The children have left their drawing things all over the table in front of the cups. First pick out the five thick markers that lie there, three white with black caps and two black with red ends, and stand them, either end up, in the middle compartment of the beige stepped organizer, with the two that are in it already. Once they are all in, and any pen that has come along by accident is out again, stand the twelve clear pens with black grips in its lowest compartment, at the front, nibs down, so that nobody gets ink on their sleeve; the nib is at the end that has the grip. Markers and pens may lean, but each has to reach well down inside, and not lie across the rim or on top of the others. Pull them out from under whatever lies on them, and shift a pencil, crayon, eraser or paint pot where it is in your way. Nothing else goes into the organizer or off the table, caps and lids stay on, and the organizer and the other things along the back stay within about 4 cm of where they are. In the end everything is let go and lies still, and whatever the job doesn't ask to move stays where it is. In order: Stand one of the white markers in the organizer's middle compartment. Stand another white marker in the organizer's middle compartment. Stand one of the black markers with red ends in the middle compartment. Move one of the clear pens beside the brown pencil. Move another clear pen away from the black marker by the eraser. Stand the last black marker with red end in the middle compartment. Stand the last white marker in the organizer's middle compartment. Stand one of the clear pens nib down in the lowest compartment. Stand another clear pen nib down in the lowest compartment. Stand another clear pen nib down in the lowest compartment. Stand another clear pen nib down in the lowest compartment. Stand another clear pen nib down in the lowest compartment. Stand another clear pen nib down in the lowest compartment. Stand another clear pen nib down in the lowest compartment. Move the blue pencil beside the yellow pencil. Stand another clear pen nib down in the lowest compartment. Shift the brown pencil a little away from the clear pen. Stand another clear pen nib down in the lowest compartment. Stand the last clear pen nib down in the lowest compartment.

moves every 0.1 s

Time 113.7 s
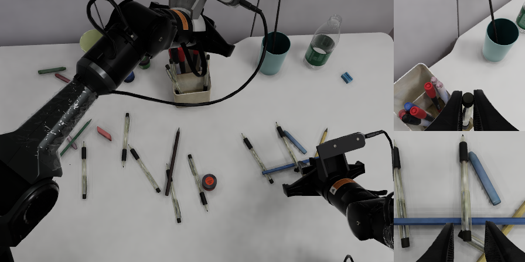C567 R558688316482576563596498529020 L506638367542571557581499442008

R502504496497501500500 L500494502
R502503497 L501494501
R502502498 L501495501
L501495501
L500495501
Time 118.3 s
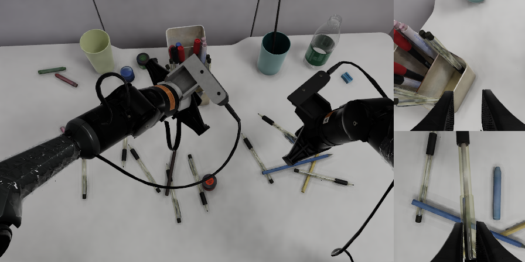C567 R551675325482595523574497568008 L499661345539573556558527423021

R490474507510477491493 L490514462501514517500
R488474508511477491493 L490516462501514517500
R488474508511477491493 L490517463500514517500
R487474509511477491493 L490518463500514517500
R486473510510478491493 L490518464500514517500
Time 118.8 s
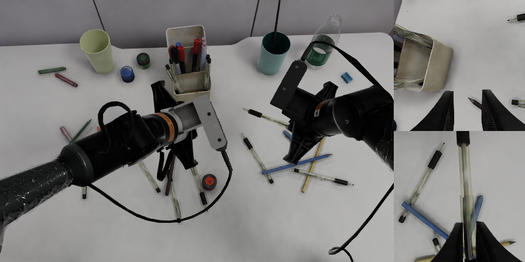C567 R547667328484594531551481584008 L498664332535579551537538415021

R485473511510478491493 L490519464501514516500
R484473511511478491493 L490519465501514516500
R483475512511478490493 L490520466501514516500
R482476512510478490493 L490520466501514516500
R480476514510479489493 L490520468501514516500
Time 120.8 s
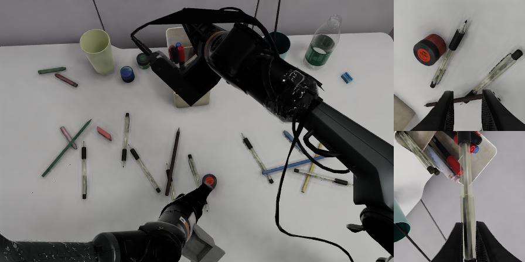C567 R504639355487577562429449548008 L495684291514588545435542437021

R483495513509486481493 L487514491507514517500
R485495512509486480493 L487513492508514517500
R487496511508487480493 L487512493508514517500
R488497510508487479493 L487512493508514517500
R493497506506491485493 L488509497506509513500
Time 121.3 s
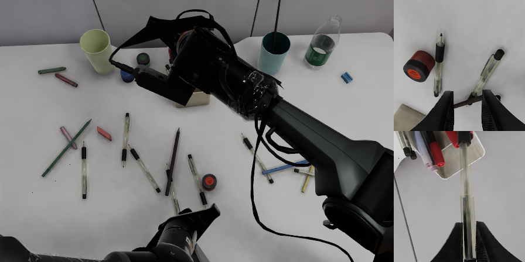C567 R496639361494572569409468525008 L494688287509586550416534458021

R495497506506492485493 L488508498507509512500
R495496506505492485493 L488508498507509513500
R496496505505493487493 L488507498507508512500
R497497504504493486493 L488507499507508512500
R497497504505493485493 L488507499508509512500
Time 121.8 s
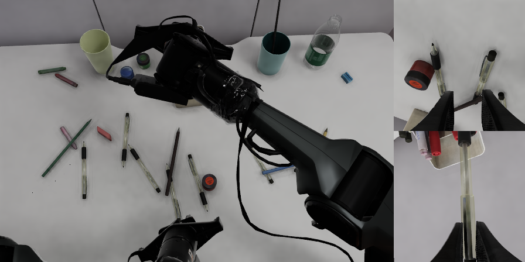C567 R493639363498568573402484513008 L494690285508584554408528471021

R497497504505494485493 L488507500507509512500
R497497504505492483493 L488507500508510513500
R497497504505492480493 L488506500510511515500
R499496503504494485493 L489505501508508512500
R501496501503497491493 L489503503506504509500
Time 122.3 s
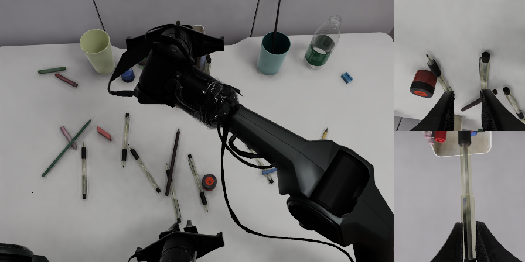C567 R491640365504564577400504502008 L493691283507580559403519486021

R502495500502499497493 L489502504504501506500
R503495500 L489502504503500505500
R503496499 L489503504503500505500
R503496499 L489502504503499505500
R502496499 L492502504503499504500
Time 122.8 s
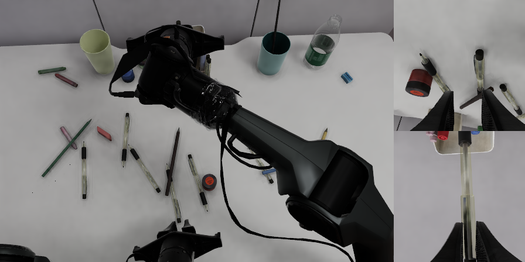C567 R491640365505563578400506501008 L492691284505579561402516487021

R501496499 L495501502502500503500
R501496499 L497501501
R501498499
hold
hold
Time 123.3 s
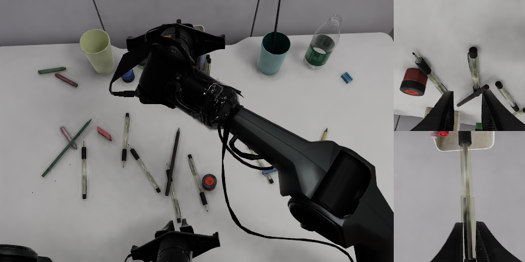C567 R492639365505562578400506501008 L490692284503579562402514487021

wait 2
R499509502498500499493 L501512503500499504500
R498518503497501498493 L501523507500497508500
R497531504495497497493 L501526512500495508500
R497542505495493497493 L502523515500494506500
R496548505495488498493 L502517515500494503500
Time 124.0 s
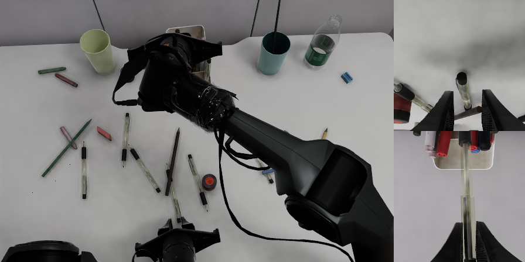C567 R491648364504565576401511496008 L489701287492579561401503484021

R496549506497485500493 L502513513500494502500
R496543506499488502493 L503509511500495501500
R496538506500492503493 L504506509500496500500
R496532507501495503493 L503503506500497499500
R496529507500496503493 L503501504
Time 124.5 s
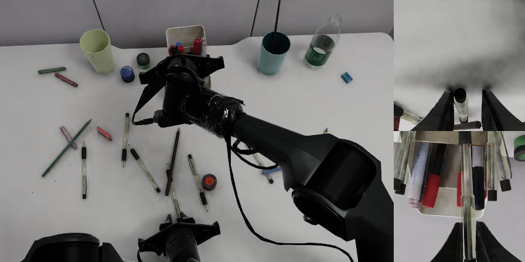C567 R491665366495567574402511483008 L488705290487578561402500480021

R497527506500497502493 L504500504500498498480
R498526505499497502493 L504500504500498498480
R499522504 L504500503500498498493
R499519505 L504500503500498498493
R499517504 L504495501497498494493
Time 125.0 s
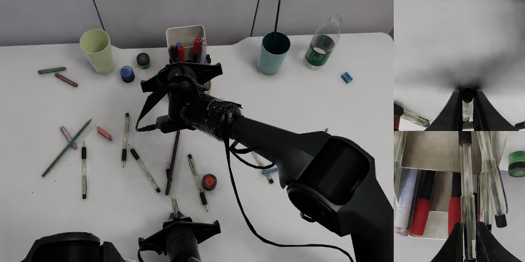C567 R490672366491567574403510480008 L488705290487578561402500479008

R499517504499499501493 L503490499494498491493
R500514503499499501514 L504484495490499485493
R500511503499499501514 L502481492487499482493
R500508503499500501510 L500482490485498480493
R500507502 L500483489485497479493
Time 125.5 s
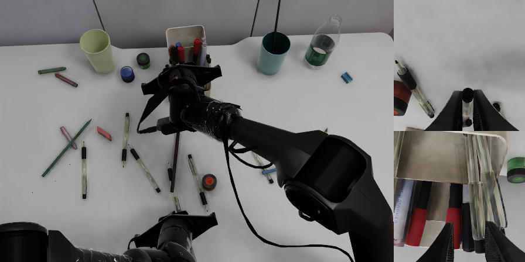C567 R490675366491567573403510478020 L490698290503586551405518476008

R500507502 L501484489485496478493
R500506502 L502484489485496478493
R500505502 L502485490486495478493
R500503502 L503485490486494478493
L503485490487493478493
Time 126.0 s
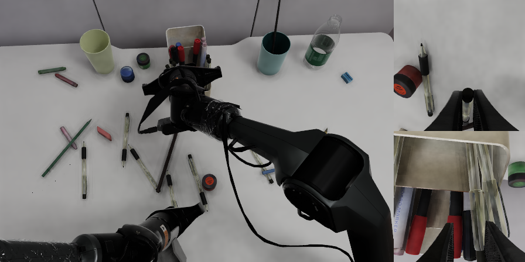C567 R490677367491568573403510478020 L489692287525590537415538464008

L504484490487492478493
L504485491487491477493
L504485492488490477493
L505485493488489477493
L505484493488488477493
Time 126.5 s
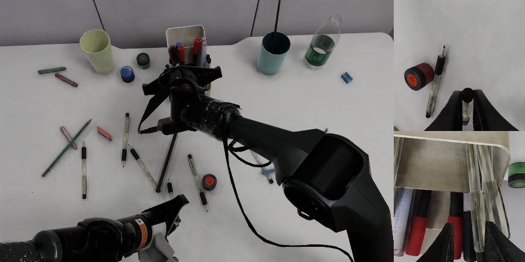C567 R490677367491568573403510478020 L489687285545585529433553448008

L505484494488487478493
L505483495488486478493
L505481497488485478493
L505478498488484478493
L504477501490484479493
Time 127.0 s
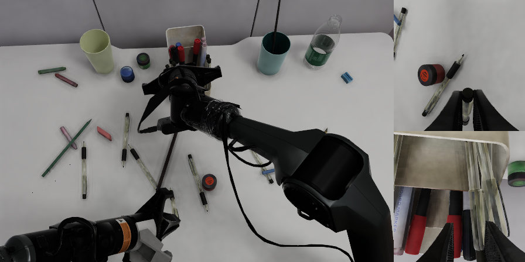C567 R490677367490568573403509479020 L489682284560575527459558430008

L503478503491485482493
L503480504493487485493
L503485503495491489493
L502487503496493490493
L502487503496493490493
